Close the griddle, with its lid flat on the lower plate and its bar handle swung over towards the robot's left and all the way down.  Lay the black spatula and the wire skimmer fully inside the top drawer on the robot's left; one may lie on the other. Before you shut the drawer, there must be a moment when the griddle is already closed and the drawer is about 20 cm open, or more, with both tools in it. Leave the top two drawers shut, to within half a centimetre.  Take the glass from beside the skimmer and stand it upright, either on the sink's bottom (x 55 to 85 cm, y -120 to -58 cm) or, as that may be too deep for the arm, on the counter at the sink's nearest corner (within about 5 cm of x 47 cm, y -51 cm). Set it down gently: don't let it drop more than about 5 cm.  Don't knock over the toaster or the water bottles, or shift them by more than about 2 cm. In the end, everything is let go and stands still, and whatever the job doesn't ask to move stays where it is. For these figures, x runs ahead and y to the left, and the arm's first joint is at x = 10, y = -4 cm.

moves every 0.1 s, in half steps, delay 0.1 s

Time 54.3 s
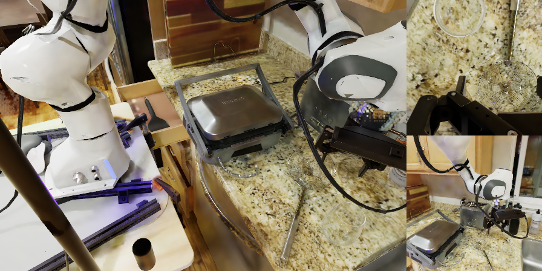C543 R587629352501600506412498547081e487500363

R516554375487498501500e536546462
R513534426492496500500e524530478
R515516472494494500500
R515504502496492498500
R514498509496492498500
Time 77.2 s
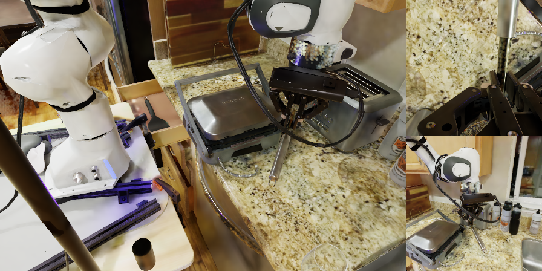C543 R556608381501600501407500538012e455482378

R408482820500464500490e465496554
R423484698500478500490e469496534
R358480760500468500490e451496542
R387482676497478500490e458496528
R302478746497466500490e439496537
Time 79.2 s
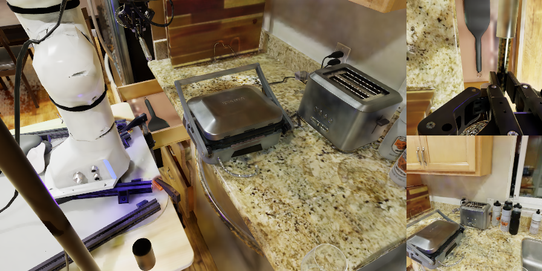C543 R443604500498600503406499466012e431481395

R508498479493504495490
R508496482496502496490
R508496488
R506496492
R502498493
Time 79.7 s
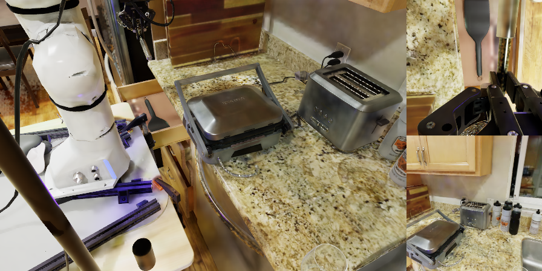C543 R444604498499600500406500467012e431481394

R499502496
hold
R497502500
R497502503
R498502504
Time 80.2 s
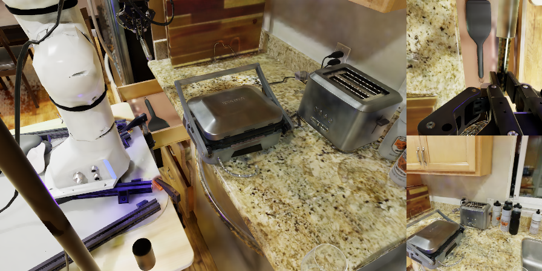C543 R444603497501600500405501467012e429481394

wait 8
R498502504
hold
hold
hold
R494526508
R488552511500500497490
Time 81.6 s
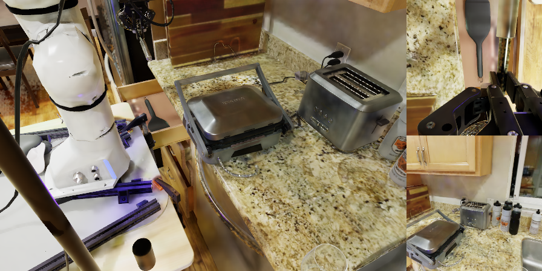C543 R444604497500600500406500467012e431482395

R481578515
R474594516500502500490
R468602518
R467602520501502504490
R467602520
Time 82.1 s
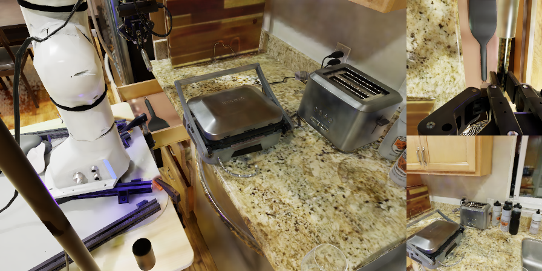C543 R442617499505600501406505466012e445484402

R469598523
R470592527501502501490
R473588530
R475588531503502497490
R476588530
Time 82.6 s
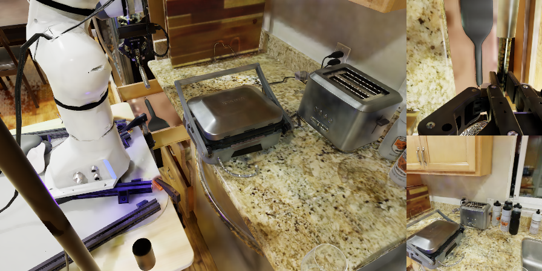C543 R437635501504600501406504466012e458494416

R479588530
R479588530502502496490
R483590529
R483590529
R486590526
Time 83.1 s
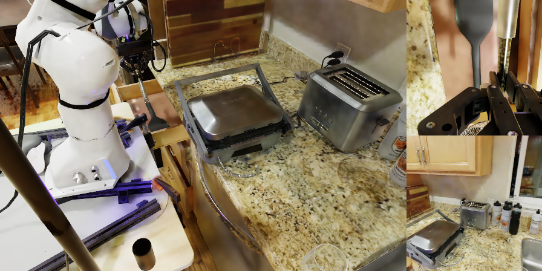C543 R433652503506600501406506467012e461504429

R489592526
R492592524
R493594522
R493594522
R493594520
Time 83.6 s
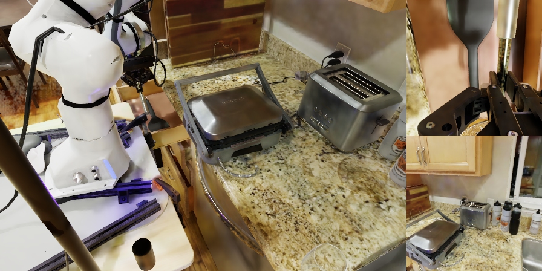C543 R432669504506600500406506467012e461516439

R493592520
R495592521
R495592521
R495594521
R495594521506502497490
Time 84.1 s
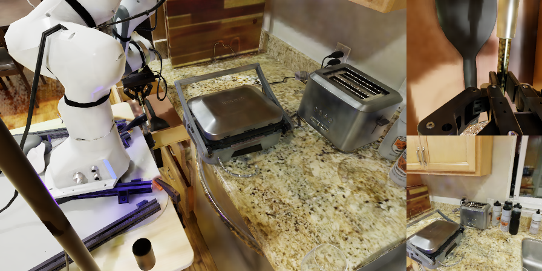C543 R432687504506600500406506467012e459530447

R495594521506502497490
R495582521
R493568522
R495548524
R496532522
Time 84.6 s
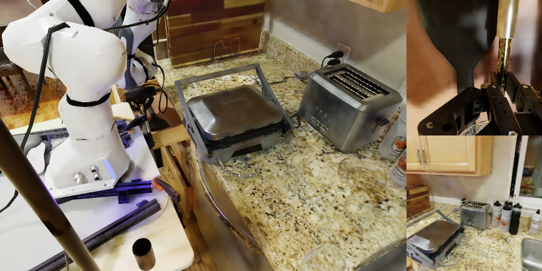C543 R431703504508600500406507467012e456542452

R498516521
R499506520
R499502517504502502520
R499500514503502500520
R499500511503502500519
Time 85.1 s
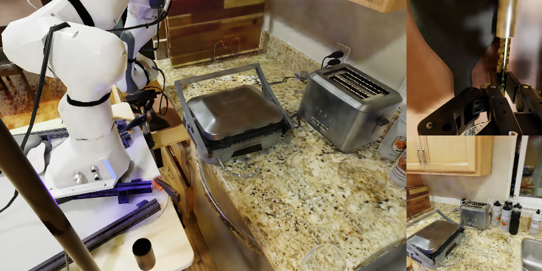C543 R431706505507600501406507467017e455546453

R498498510503500500510
R497470508
R497442506
R497414503
R499390496
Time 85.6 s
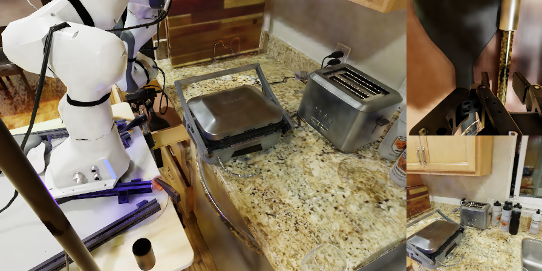C543 R431704507507600503406507467031e456545453

R502376485497502503491
R505372473494502503491
R507372464491500502487
R508374458490498501493
R506376456489496502487
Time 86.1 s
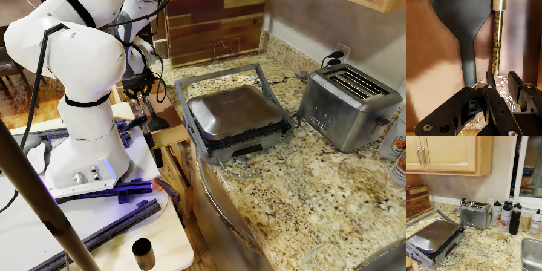C543 R429687511503600506405505469017e459532448

R506378456489496502492
R506380456490496501488
R506382456490496501493
R508412455490494498495
R509440457489494497500
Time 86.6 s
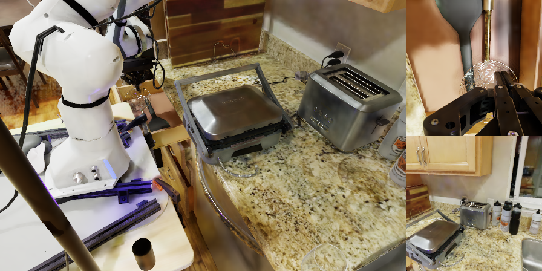C543 R428668510499600504405500470000e463519440

R510466458490494495500
R507480464492496497500
R507486466492496497500
R508486471492496497500
R508484476494496497500
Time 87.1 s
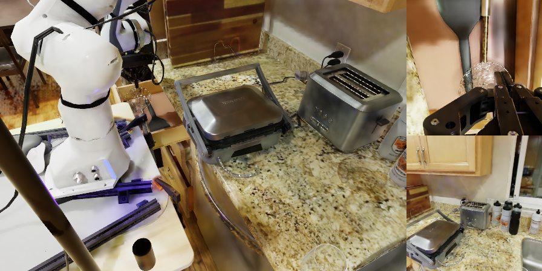C543 R428665507499600502405500469000e463515437

R506484486
R505488493
R502494496
hold
R499504501
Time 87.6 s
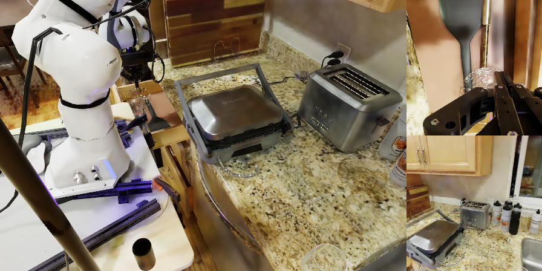C543 R429662505501600500406501467000e463512435

R498506504
R498506504
R498506504
R498506504
R498506504
R498506504
R498506504
R498504504
R498504504
R500504506
R500504506
R500502506
hold
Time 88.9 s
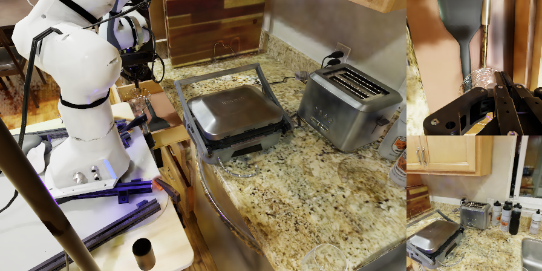C543 R429662505500600500406500467000e463513435

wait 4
R499500499e499500501
R494502497499504499500e497502503
R486506494497508497500e494504505
R478510491496514496500e490508509
R470514484493520493500e487510515
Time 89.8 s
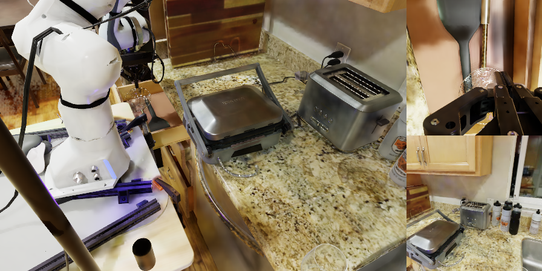C543 R429663505500600500405500469000e463513436

R464516481491524490500e484514518
R461518481491528487500e482518522
R456518481491534484500e481520523
R453520481492538483500e479524525
R451522479494540481500e478526526
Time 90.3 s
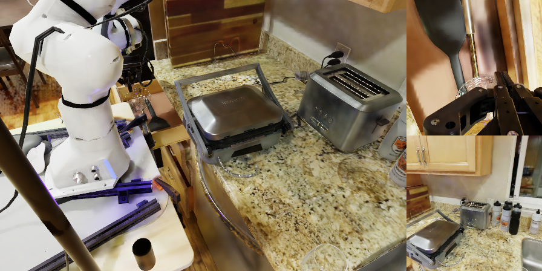C543 R421666501505600494401504484000e459515439

R450522478494542478500e476528527
R452522477497544476500e473530527
R452522477498546474500e472530528
R453520478503548473500e470532527
R454520480504548472500e469532528
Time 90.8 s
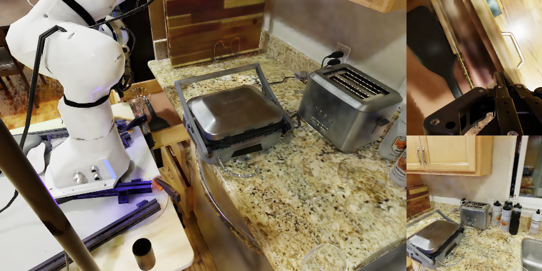C543 R411670495515598488402516510000e454520443

R456518481508550471500e468534527
R457516482511548471500e466534525
R460514483514548471500e468534524
R462512486514546471500e466532523
R465512489515544472500e468532521
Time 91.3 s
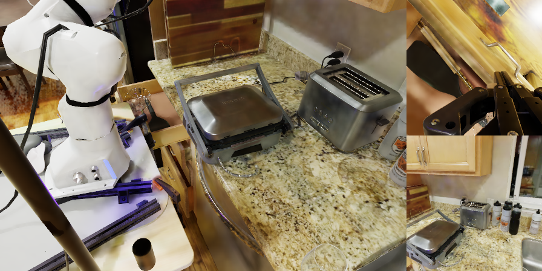C543 R403673491527595487413530539000e448525448

R466510490517542474500e468530518
R469508493519538477500e470530517
R472506493519536477500e472526514
R476504495519532480500e477524513
R480502496518528481500e480522510
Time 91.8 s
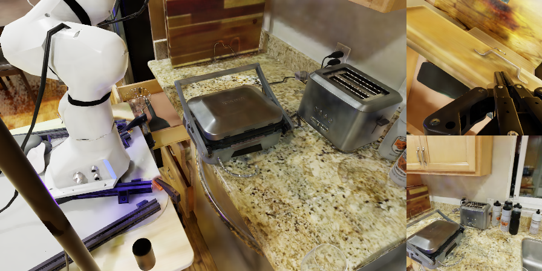C543 R396675488538592488430537562000e442529451

R482502498516522485500e484520509
R486502499513518488500e487516506
R492500500509512492500e491512505
R496498501506508495500e496508504
R498496504504504496500
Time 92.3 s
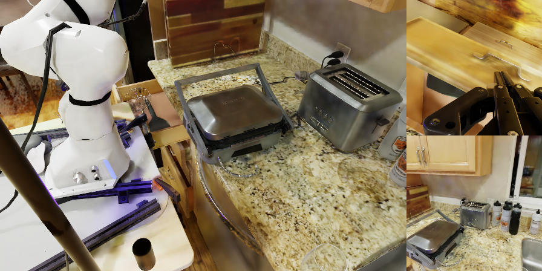C543 R393676487543590490441536572000e439531452

R498496504
R500496503
hold
hold
hold
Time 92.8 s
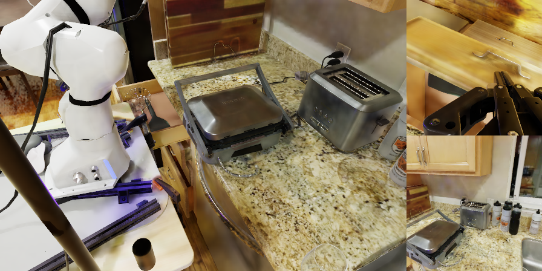C543 R393675487544589491442536573000e439532452

R501530499
R501560499
R502586496
R502604496
R497612497
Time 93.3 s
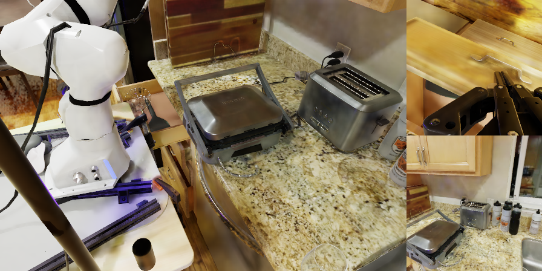C543 R394682487545589491443537573000e438537454

R493612498
R505604509
R516596518
R541566533503500503500
R560540542
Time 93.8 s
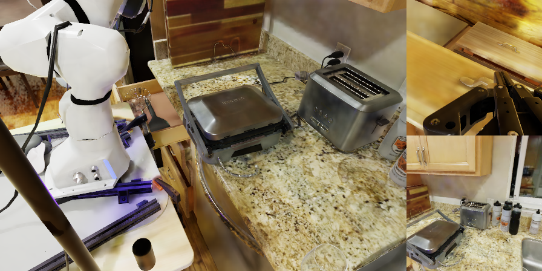C543 R397699486547588490444538573000e436550457

R573520547
R500500500500500500500
R500500500
R493500495
R492500497
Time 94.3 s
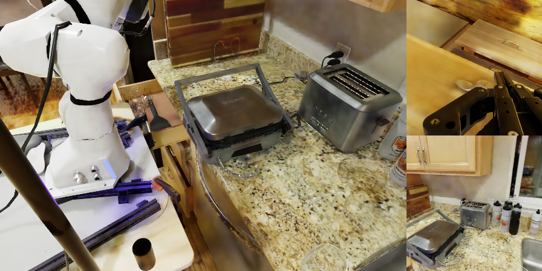C543 R401703487547588490445538575000e438553457

R494500497
hold
hold
hold
R507498505500498503531
R515500511500498503531
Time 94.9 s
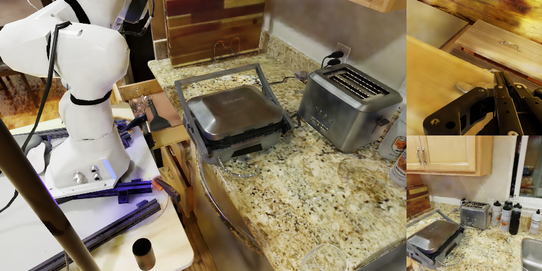C543 R400703487547588490445538574002e437553457

R523500514500496506496
R529502517500496508489
R541502522498496507481
R554502529498494507490
R573500539500494506500
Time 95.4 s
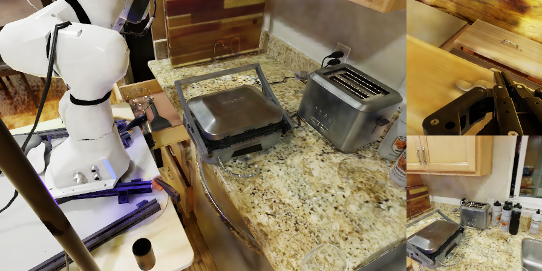C543 R402703488546588490445537575001e439553457

R587500548501494501500
R601498554503494500500
R608496559503494497500
R611496559504494496500
R608492559504494496500
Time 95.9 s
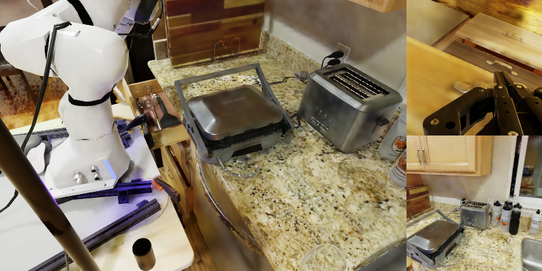C543 R414704494546588489446538575000e445554457

R605490559504492496500
R604488557504492496500
R602486556506492492500
R604486557508492490500
R604484557509492486500
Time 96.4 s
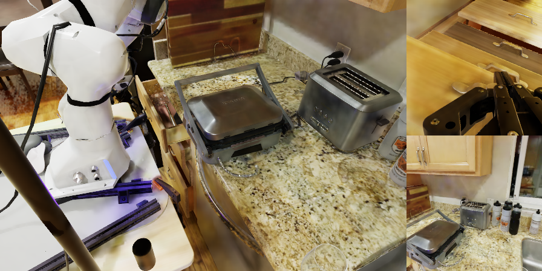C543 R430705502550586491447539576000e450554456

R604484557509492486500
R604484557508492485500
R602484556508494485500
R591484552506494489500
R581484548505494490500
